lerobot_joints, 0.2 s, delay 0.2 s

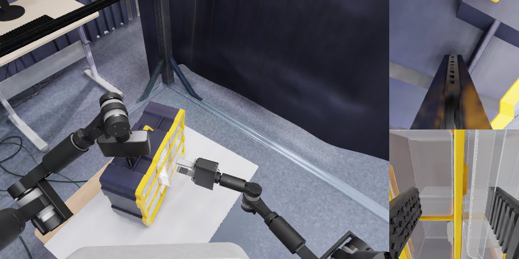R joints -75 78 53 -71 124 40 -19, 541 -7 213, 37 93 0, 0 0 -100, 50. L joints -134 -94 144 -99 -40 123 -73, 495 154 324, 1 -1 -100, 2 -100 1, 0. Camera 8 -25 1102, 62 -4 -78, -4 -100 2
{"right_j1.pos": -74.6, "right_j2.pos": 78.3, "right_j3.pos": 52.9, "right_j4.pos": -71.1, "right_j5.pos": 123.9, "right_j6.pos": 39.7, "right_j7.pos": -19.4, "right_grip.pos": 63, "left_j1.pos": -133.7, "left_j2.pos": -93.6, "left_j3.pos": 144.4, "left_j4.pos": -99.2, "left_j5.pos": -39.7, "left_j6.pos": 122.7, "left_j7.pos": -72.6, "left_grip.pos": 0}

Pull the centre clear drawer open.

{"right_j1.pos": -76.2, "right_j2.pos": 75.9, "right_j3.pos": 54.0, "right_j4.pos": -73.6, "right_j5.pos": 124.9, "right_j6.pos": 40.9, "right_j7.pos": -19.6, "right_grip.pos": 62, "left_j1.pos": -133.7, "left_j2.pos": -93.6, "left_j3.pos": 144.4, "left_j4.pos": -99.2, "left_j5.pos": -39.7, "left_j6.pos": 122.7, "left_j7.pos": -72.6, "left_grip.pos": 0}
